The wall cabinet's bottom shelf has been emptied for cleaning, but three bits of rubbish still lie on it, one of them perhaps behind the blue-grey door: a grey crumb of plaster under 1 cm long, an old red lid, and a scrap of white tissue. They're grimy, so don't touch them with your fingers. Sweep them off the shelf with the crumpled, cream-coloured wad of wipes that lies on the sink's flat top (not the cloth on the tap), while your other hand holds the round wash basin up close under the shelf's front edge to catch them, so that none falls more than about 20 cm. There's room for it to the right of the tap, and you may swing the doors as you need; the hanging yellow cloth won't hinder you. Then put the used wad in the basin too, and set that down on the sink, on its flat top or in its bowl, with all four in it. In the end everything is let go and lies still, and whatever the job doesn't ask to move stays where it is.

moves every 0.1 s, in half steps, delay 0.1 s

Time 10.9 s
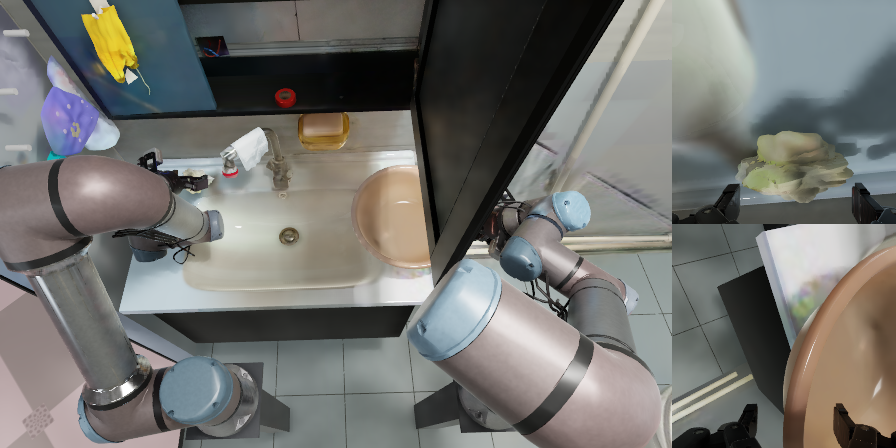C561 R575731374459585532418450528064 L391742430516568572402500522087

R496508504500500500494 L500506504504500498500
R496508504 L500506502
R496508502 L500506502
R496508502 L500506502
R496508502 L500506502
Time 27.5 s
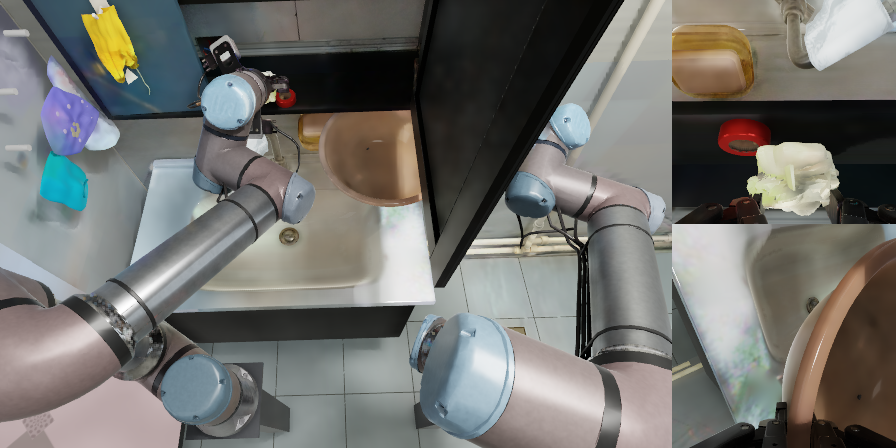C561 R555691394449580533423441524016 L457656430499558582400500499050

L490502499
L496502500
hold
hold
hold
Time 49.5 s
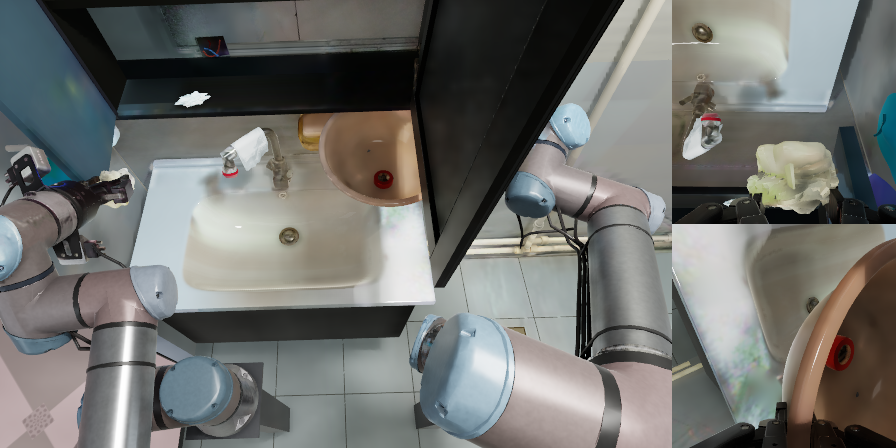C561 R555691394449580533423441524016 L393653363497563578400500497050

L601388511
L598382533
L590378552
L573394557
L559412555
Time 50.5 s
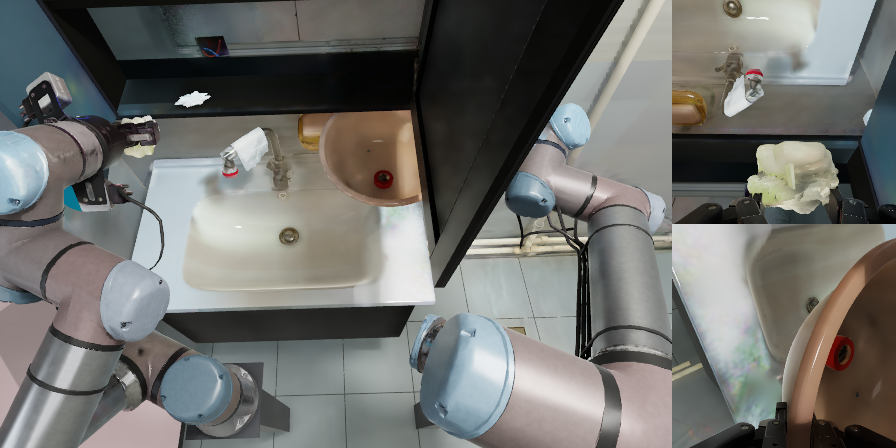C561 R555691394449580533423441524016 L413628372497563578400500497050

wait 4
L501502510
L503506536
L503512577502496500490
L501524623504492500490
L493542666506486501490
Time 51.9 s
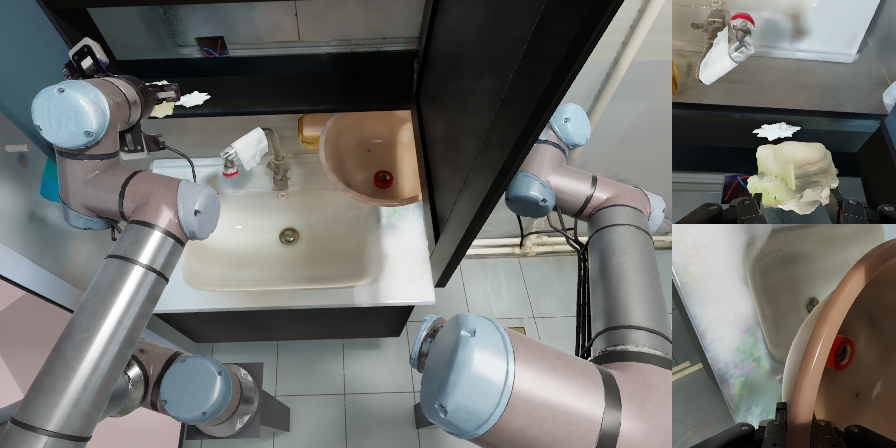C561 R555691394449580533423441524016 L411638405491560579401500488050

L417624649506484501490
L430600608504488500490
L450570568502492500490
L469542537
L482522519
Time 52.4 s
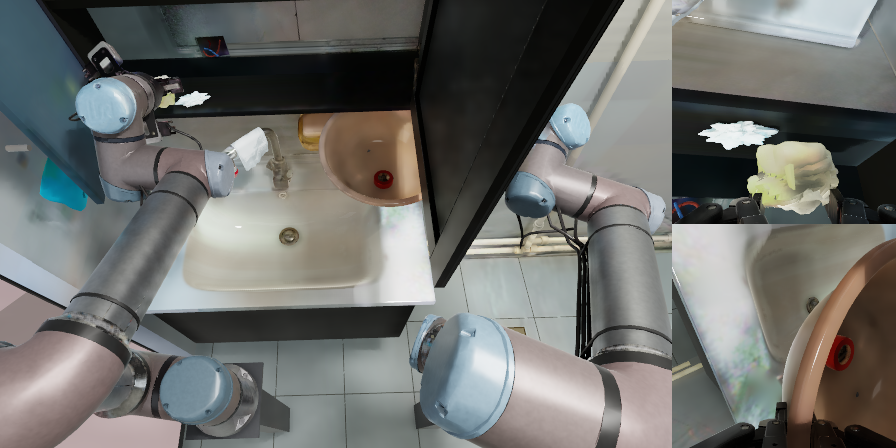C561 R555691394449580533423441524016 L400654426484558580402500481050

L491510509
L496504504
hold
L502496496
L502494496
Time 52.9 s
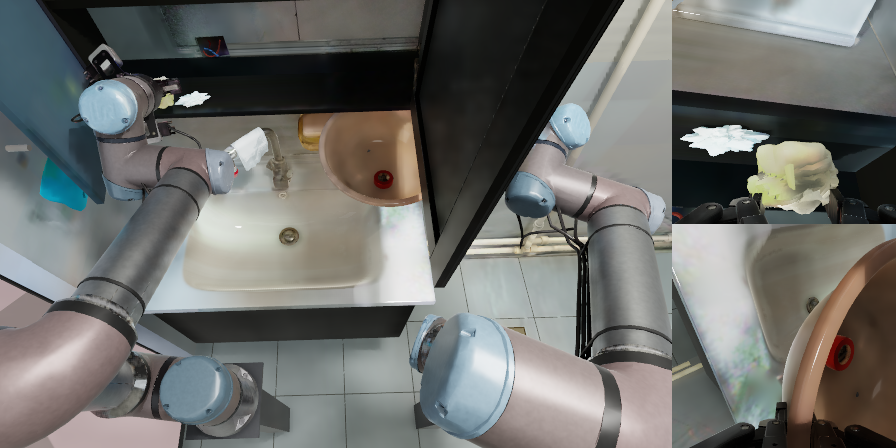C561 R555691394449580533423441524016 L398657429484558580402500480050

L502494496
L502496496
L504496498
hold
hold
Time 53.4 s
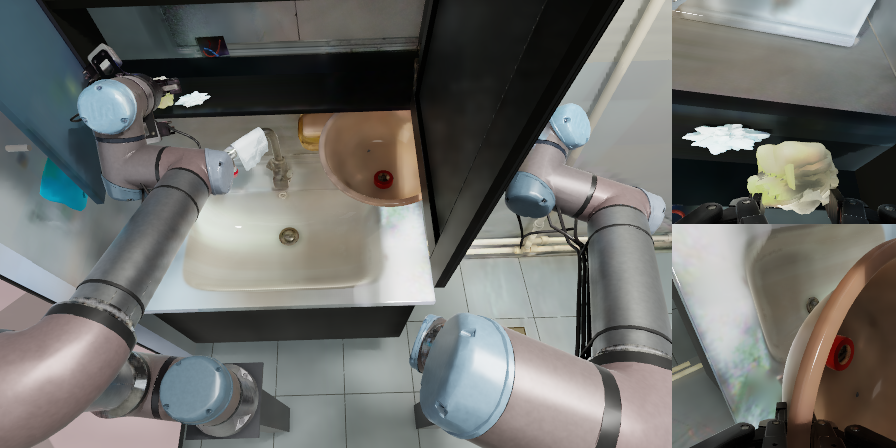C561 R555691394449580533423441524016 L399656428484558580402500480050

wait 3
L498504500496500500490
L498506500492500499490
L498512498486500497490
L496516498482500496490
L498526498486500497490
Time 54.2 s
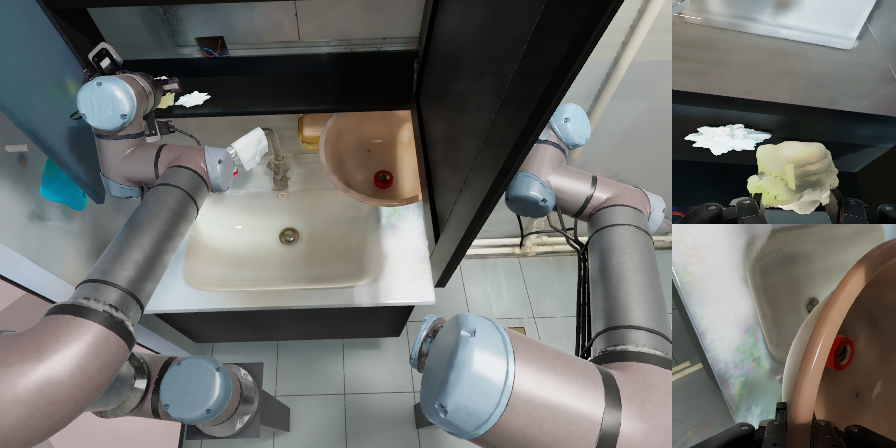C561 R555691394449580533423441524016 L399656428484560578402500480050

L498534498490500497490
L498532500494500499490
L506530501
L512528501
L524522506498506500490
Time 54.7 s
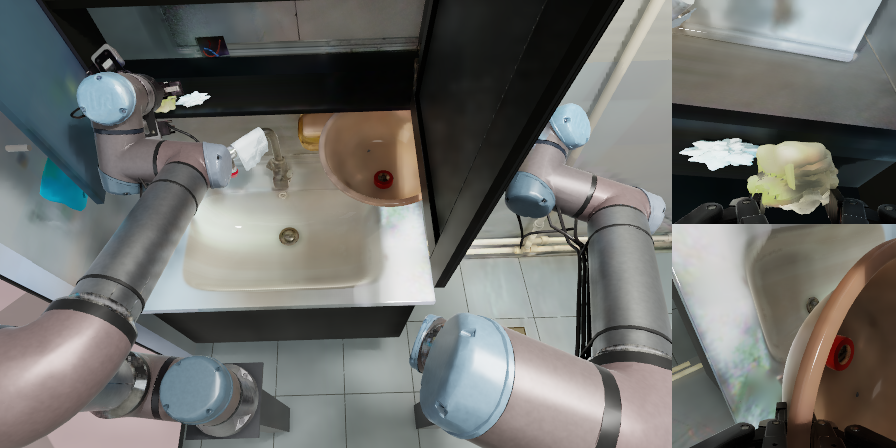C561 R555691394449580533423441524016 L399660428485564575402500480050

L533516509498510500490
L539510511500516500490
L545506514500518500490
L547504516500520500490
L549502516500520500490
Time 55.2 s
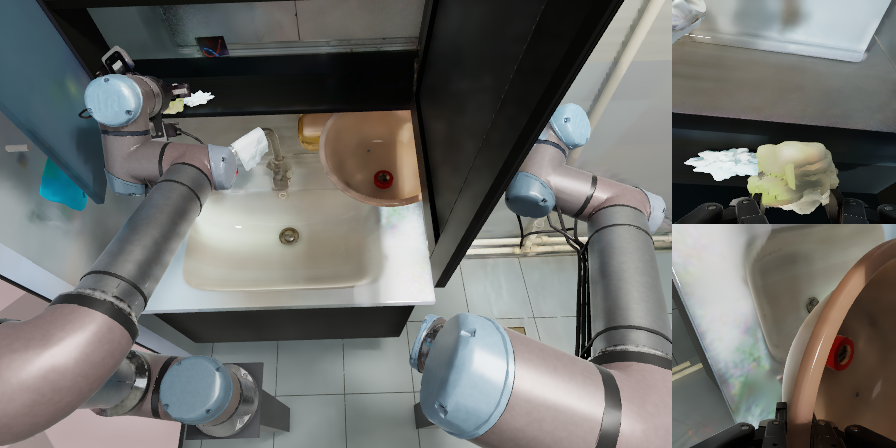C561 R555691394449580533423441524016 L403662429489564576401500485050

L543502516500518500490
L543500512500516500490
L541502510500514500490
L543500508500510500490
L546500506500508500490
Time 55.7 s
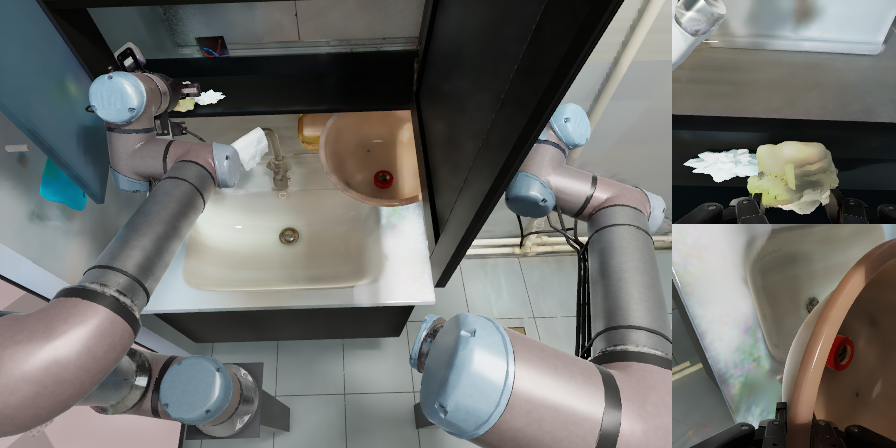C561 R555691394449580533423441524016 L410662431495564576400500494050

L548500504
L550502502
L550502502
L550500500
L550502500
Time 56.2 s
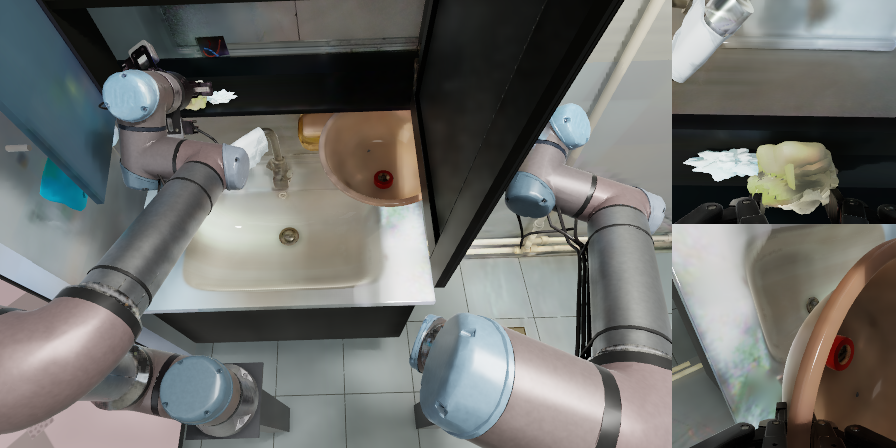C561 R555691394449580533423441524016 L417662432497564576400500496050

L550502500
L550502500
L548502498
L546502498
L542502498
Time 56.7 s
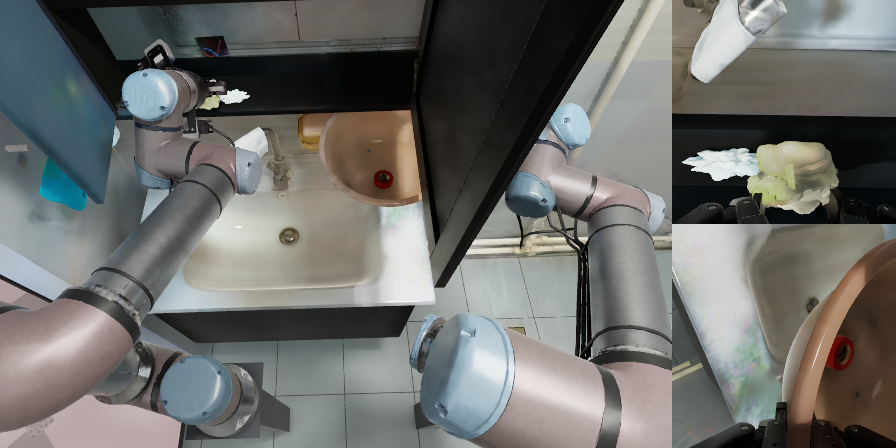C561 R555691394449580533423441524016 L424662433497564576400500497050

L538502499
L534502499
L532502499
L528502498
L526500500
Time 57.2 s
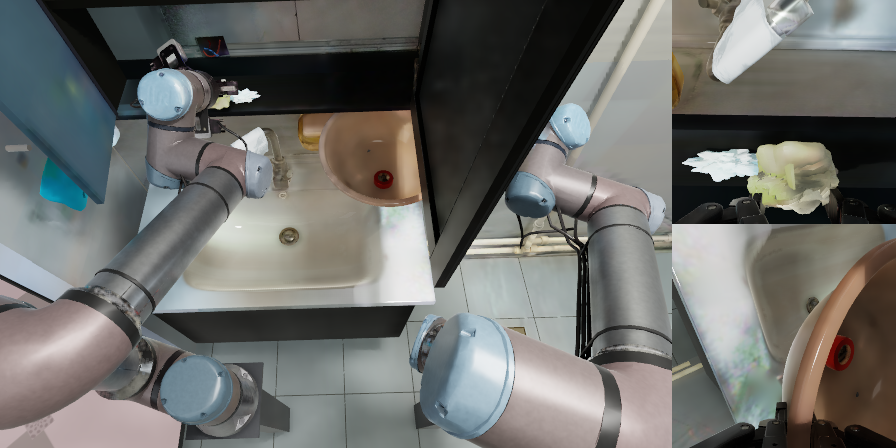C561 R555691394449580533423441524016 L430662433497564576400500497050

L520500500
L518500500
L516500499
L516500499
L516500499
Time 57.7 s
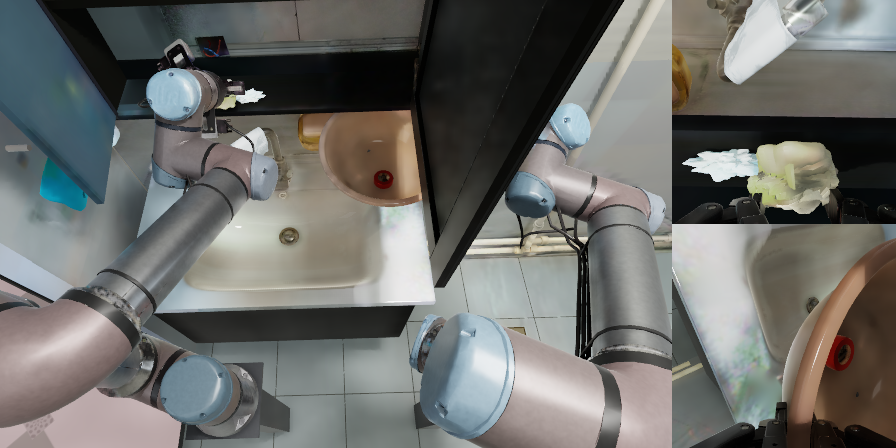C561 R555691394449580533423441524016 L433662433497565576400500497050

L514500499
L514500499
L512500499
L510500499
L510500501
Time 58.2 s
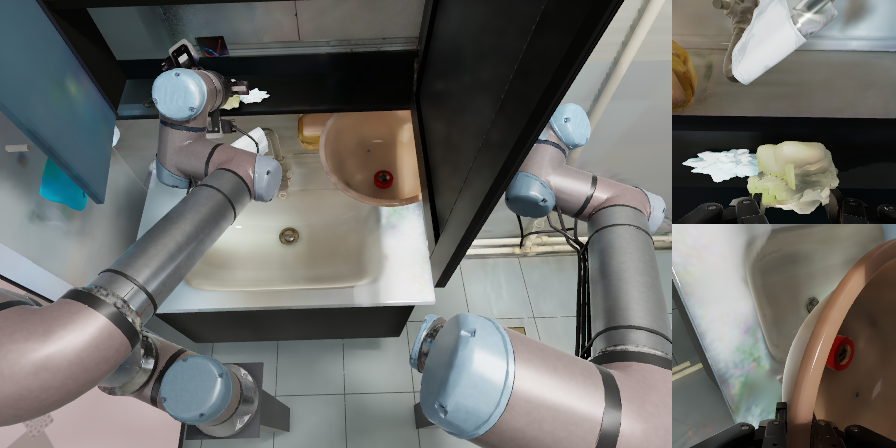C561 R555691394449580533423441524016 L435663433497564576400500497050

L510500501
L510500501
L508500501
L508500501
L508500501
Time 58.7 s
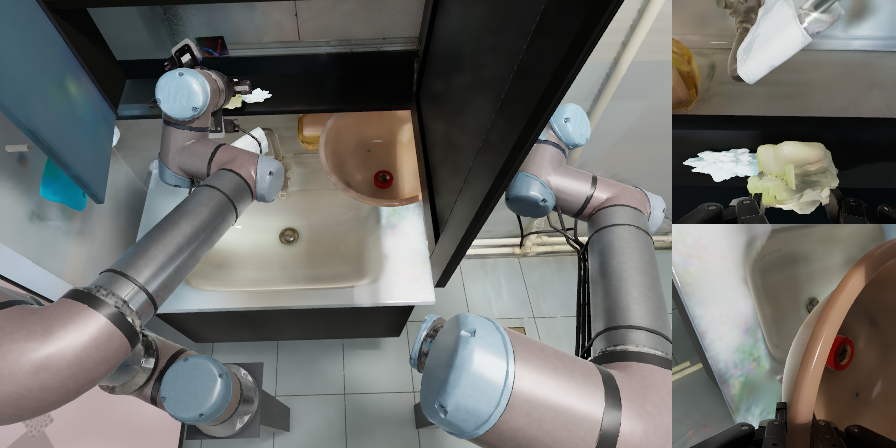C561 R555691394449580533423441524016 L437662433497564576400500497050

L508502499
L510502499
L510502499
L508502499
L506502501
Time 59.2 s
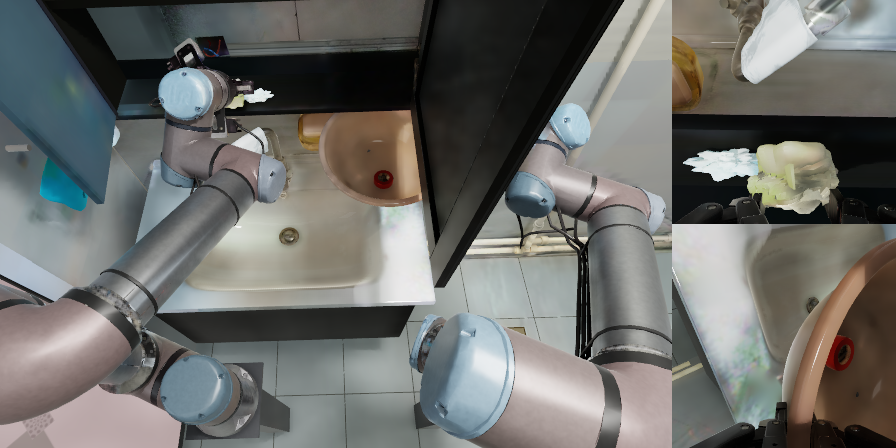C561 R555691394449580533423441524016 L438662433497564576400500497050

hold
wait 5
L512500499
L524500500
L534500501
L542500502
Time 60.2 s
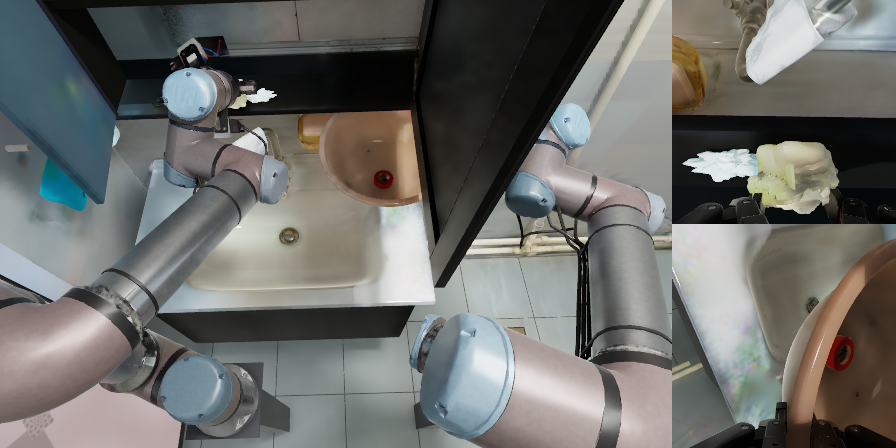C561 R555691394449580533423441524016 L440662433497564576400500497050

L546500502
L548500502500502500490
L546500502
L546500502
L546500500
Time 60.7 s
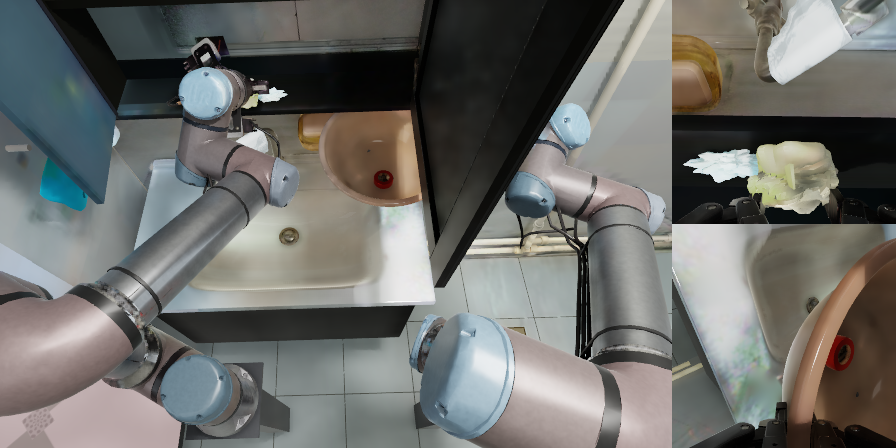C561 R555691394449580533423441524016 L446663433498564577400500497050

L548500500
L548500500
L550500500
L550500500
L550500500
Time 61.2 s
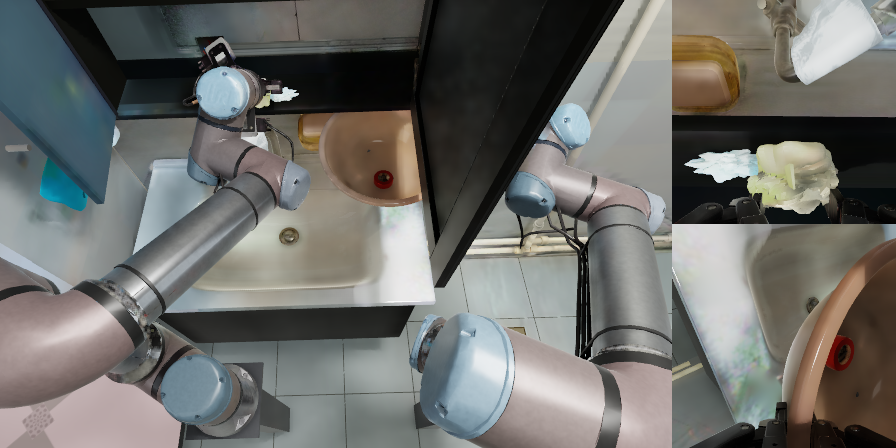C561 R555691394449580533423441524016 L453662433498564577400500498050

L550500500
L550500500
L550500500
L550500500
L550500500
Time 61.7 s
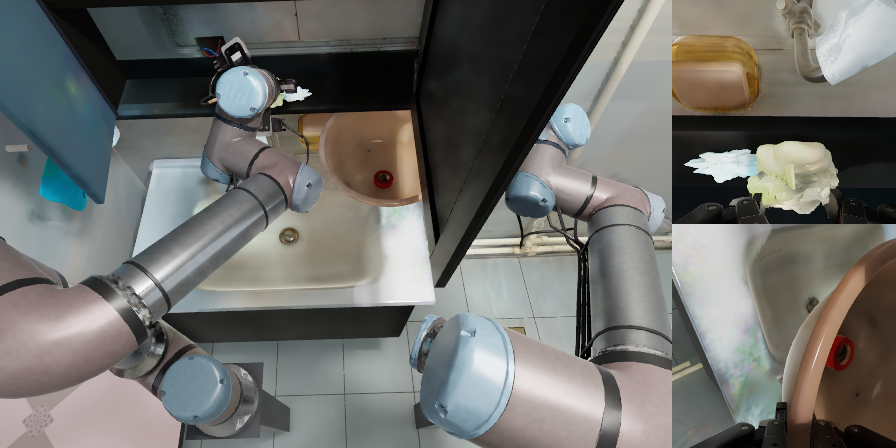C561 R555691394449580533423441524016 L461662433498564577400500498050

L548500500
L546500502
L538500501
L536500501
L532500501
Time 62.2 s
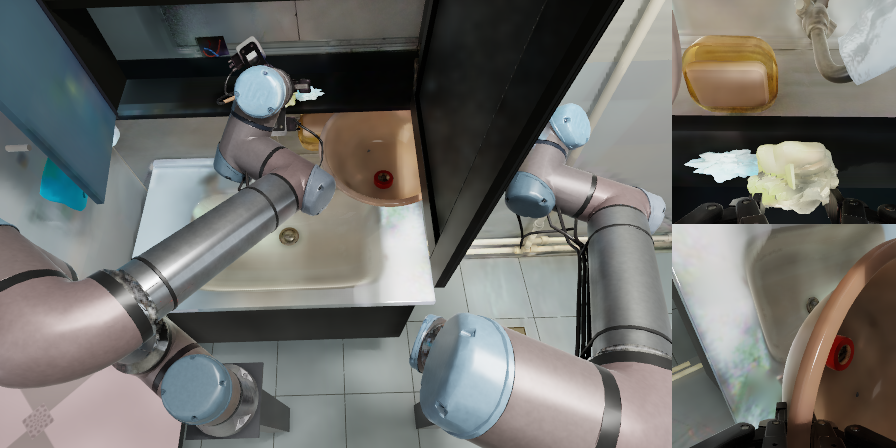C561 R555691394449580533423441524016 L468662434498564577400500498050

L530500501
L528500500
L526500500
L524500500
L522500500
